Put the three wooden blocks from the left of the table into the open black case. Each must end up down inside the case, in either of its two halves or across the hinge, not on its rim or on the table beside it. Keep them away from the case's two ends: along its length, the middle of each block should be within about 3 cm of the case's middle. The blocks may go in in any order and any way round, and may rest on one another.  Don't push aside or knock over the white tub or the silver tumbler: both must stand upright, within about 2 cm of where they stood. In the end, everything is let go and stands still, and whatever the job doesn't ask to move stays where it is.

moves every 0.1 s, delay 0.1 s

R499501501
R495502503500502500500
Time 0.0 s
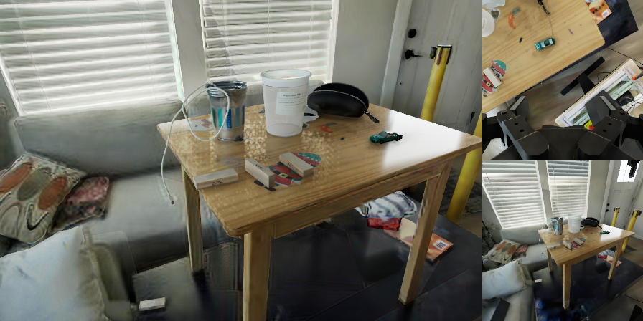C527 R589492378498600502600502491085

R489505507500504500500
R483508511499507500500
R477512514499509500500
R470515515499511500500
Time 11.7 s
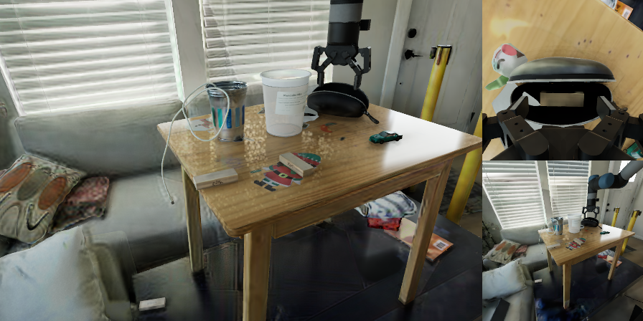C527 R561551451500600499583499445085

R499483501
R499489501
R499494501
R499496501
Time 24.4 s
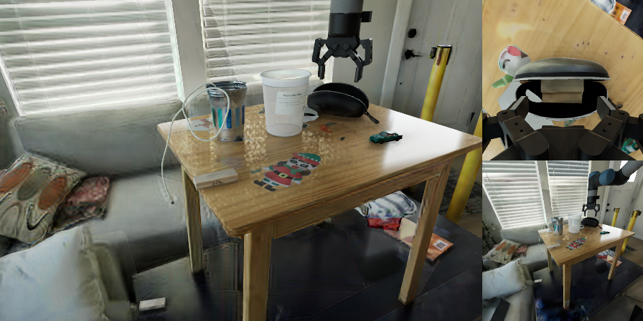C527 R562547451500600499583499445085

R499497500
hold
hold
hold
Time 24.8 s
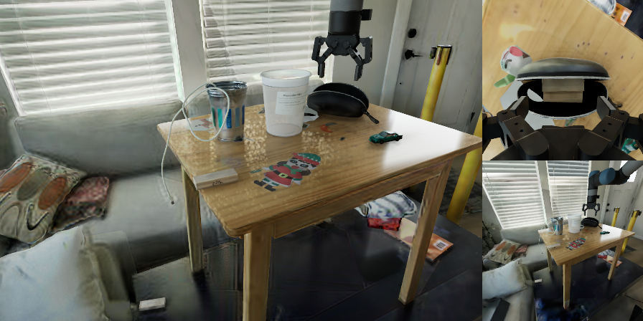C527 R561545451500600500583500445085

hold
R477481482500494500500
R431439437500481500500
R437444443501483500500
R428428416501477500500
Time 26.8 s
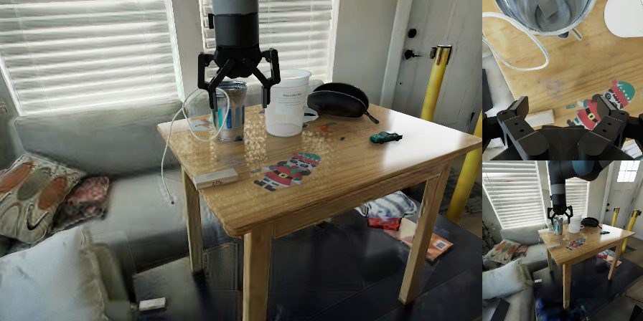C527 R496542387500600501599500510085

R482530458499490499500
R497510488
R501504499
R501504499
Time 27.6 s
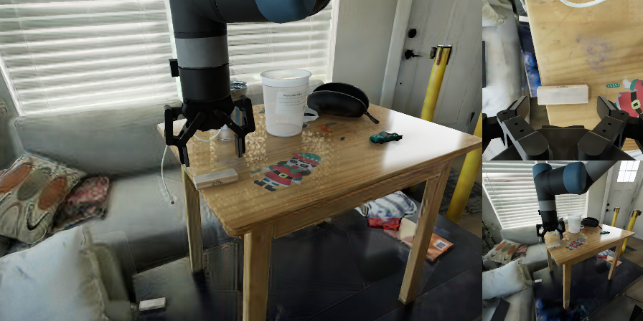C527 R483558366500600500596500529085

hold
R500510499
R500528499500497500500
R500535499500495500500
R500523499500496500500
R500507500
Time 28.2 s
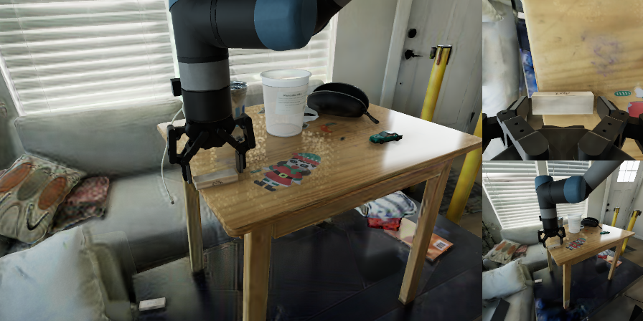C527 R483567365500600500595500532085

hold
hold
hold
R500499500500500500468
R500498500500500500468
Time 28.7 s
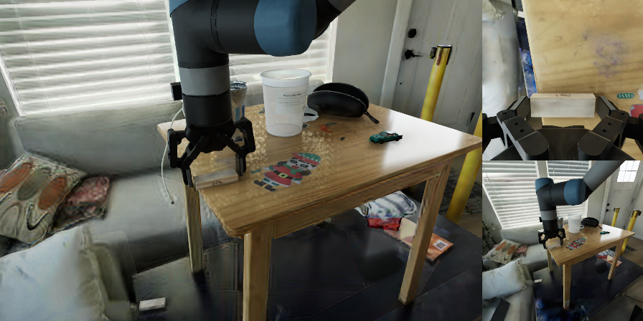C527 R483567365500600500594500533085

R500497500500500500471
R500496500500500500480
R500490500500500500480
R499484501501500500480
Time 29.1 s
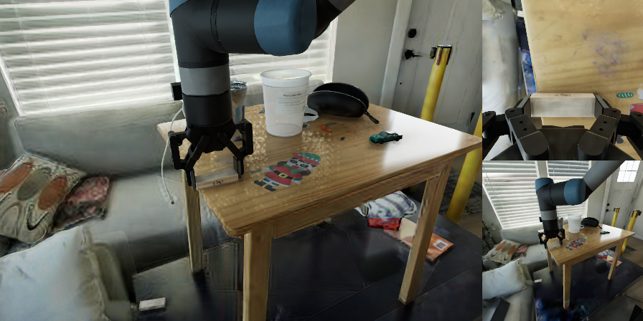C527 R484567365501600499594500533073

R498480501
R498482501
R498488501
R498492501
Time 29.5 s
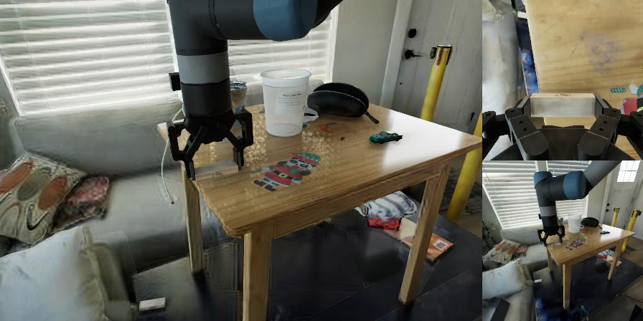C527 R484563365501600500594499533073

R498494501
R498495501
R498495501
R499496501
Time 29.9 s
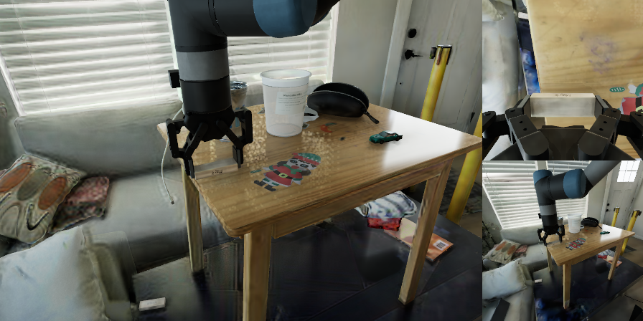C527 R484562365501600500594499533073

R500498500
hold
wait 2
R509488514500504501490
R536459549500514501490
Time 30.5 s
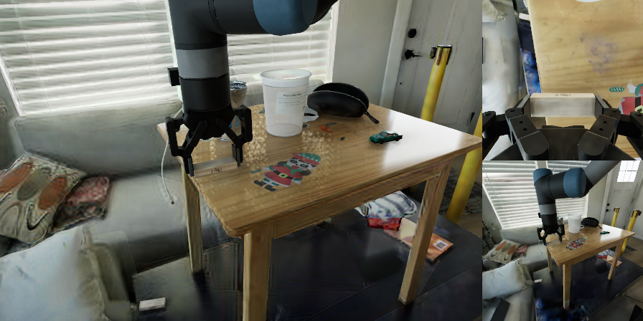C527 R483561365501600500594499533073

R576424586500526500490
R562441566499520500490
R581435565500524500490
R599430561499528500490
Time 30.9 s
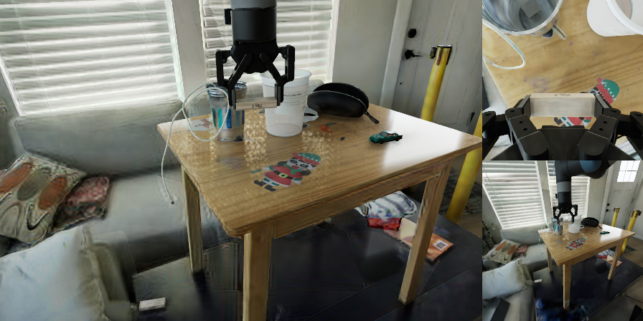C527 R505540389500600500600500508073

R587439551500524500490
R572455530500519500490
R551471516500513500490
R542477514500511500490
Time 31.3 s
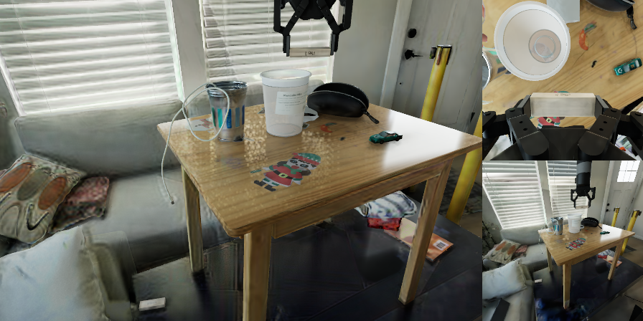C527 R534519405500600500598500480073

R511496503
R501503499
R501503499
R501503499
R500502500
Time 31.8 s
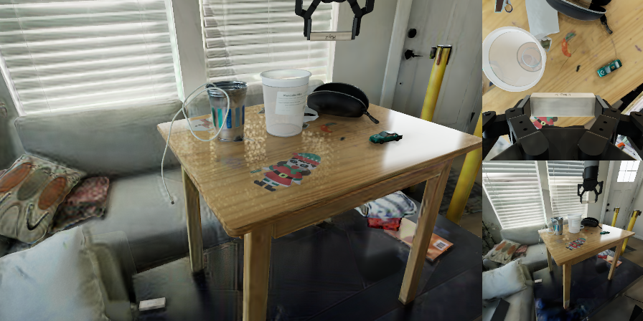C527 R541515407500600501597500474073

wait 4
R503508514499503500490
R513526549500510500490
R528550590500518500490
R544567612500523500490
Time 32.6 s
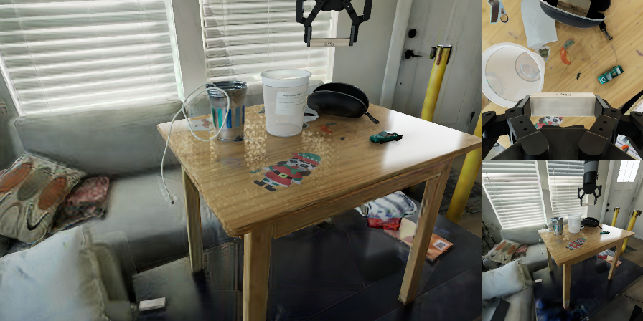C527 R544521417500600500594500467073

R552569605500522500490
R543551573500516500490
R522525534500508500490
R506506509
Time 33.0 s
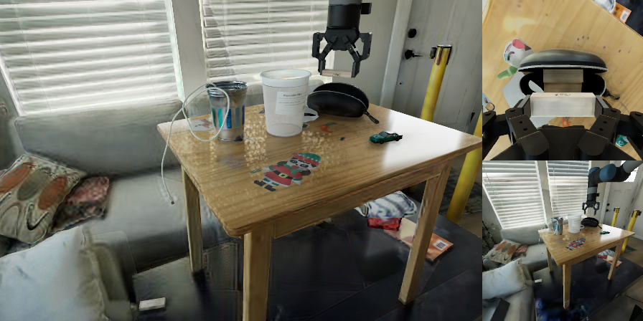C527 R560543450500600500584500445073

hold
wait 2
R499515502
R500543502
R500554500
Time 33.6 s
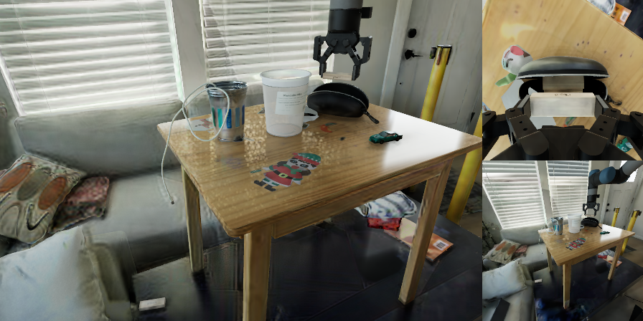C527 R561547451500600500583500444073

R501535498
R500511498
hold
hold
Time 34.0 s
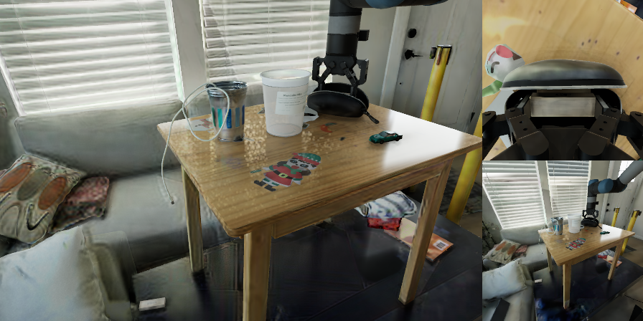C527 R561558451500600500583500444073

hold
R500500499500499500514
R500500499500499500512
R500499500500500500512
R500498500500500500505
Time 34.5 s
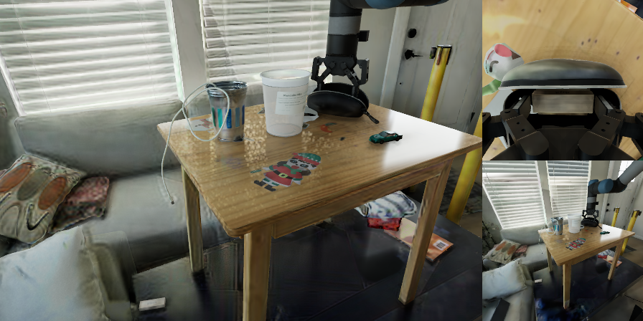C527 R561558451500600500583500445082

R500492500
R500486501
R499482501
R499481501
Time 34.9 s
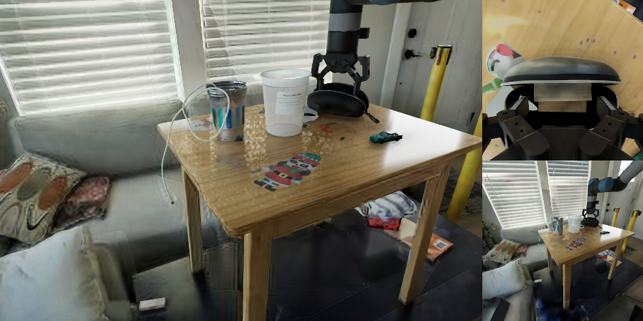C527 R561555451500600500583500445085

R499481501
R500480501
R500486502
R500485502
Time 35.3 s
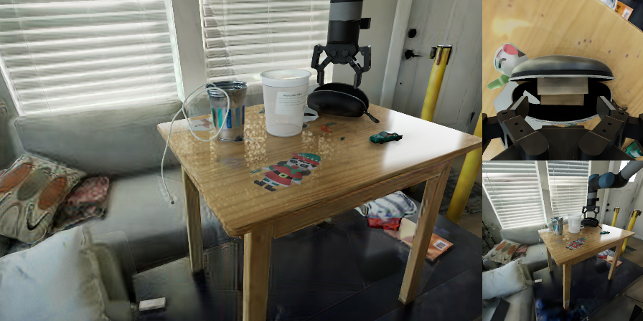C527 R561550450500600499583500445085

R500484502
R500480501
R500481501
R500480502
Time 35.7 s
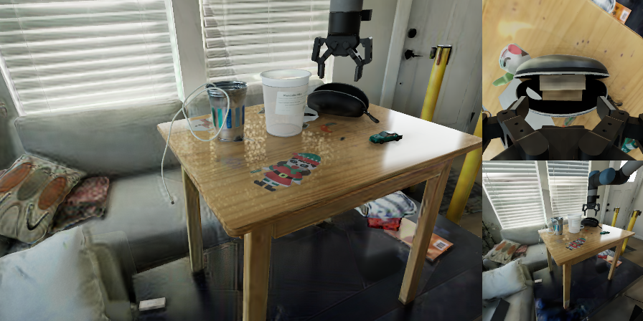C527 R561545450500600499583500445085

R500480502
R500485502
R500492502
R500496502
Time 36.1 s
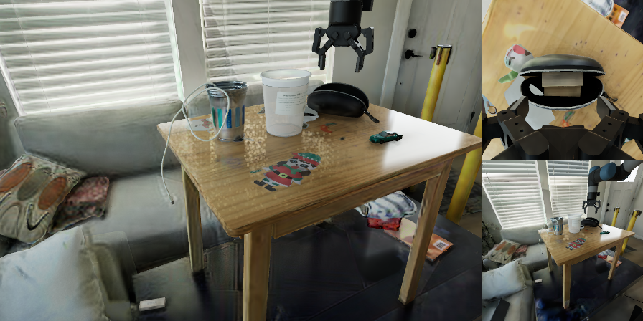C527 R561540450500600499583500445085

R500496501
R500497501
R500497501
R500498501
hold
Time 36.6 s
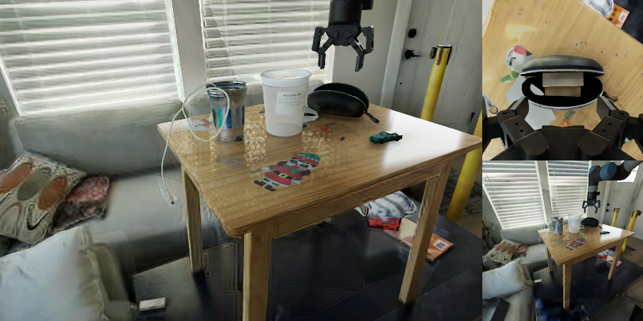C527 R561539451500600500583500445085

hold
hold
hold
hold
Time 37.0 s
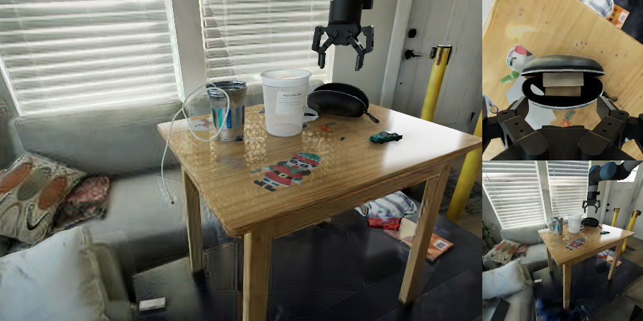C527 R561539451500600500583500445085

hold
hold
hold
hold
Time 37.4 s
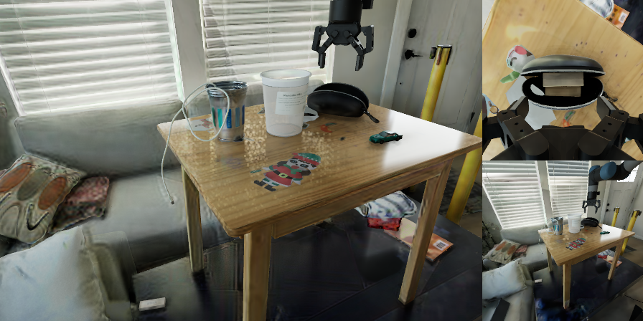C527 R561539451500600500583500445085

hold
hold
hold
hold
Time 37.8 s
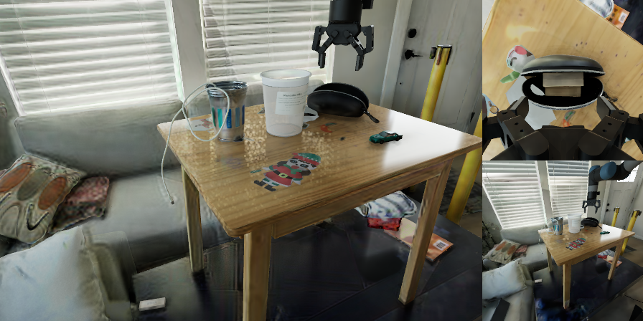C527 R561539451500600500583500445085

done
